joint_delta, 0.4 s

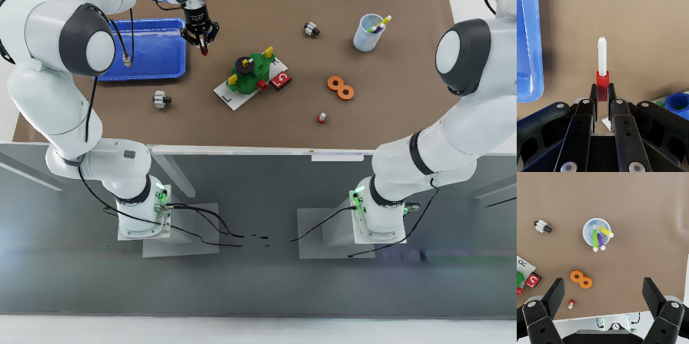R joints -1 0 0 -89 0 90 8, 555 -410 365, 0 0 -100, -14 -99 0, 88. L joints -7 8 -20 -119 -5 116 -34, 469 199 76, -24 -6 -97, 26 -97 -1, 12. Camera -281 14 1001, 31 -1 -95, 1 -100 1

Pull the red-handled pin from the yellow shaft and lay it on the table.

R500500500500500500500501 L502542499489510547520488
